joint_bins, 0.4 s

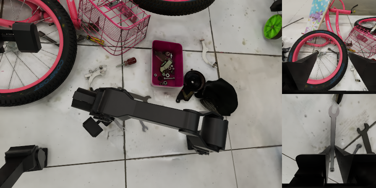R joints 70 118 92 -65 0 30, 137 54 53, 0 0 -100, 64 -77 0, 9. L joints 0 69 73 -45 1 0, 346 307 272, 75 -1 -67, -1 -100 1, 86. Camera 74 75 702, 20 -22 -95, -8 -97 21

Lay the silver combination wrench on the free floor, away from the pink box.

164 167 174 123 127 123 0 128 128 128 128 128 128 255
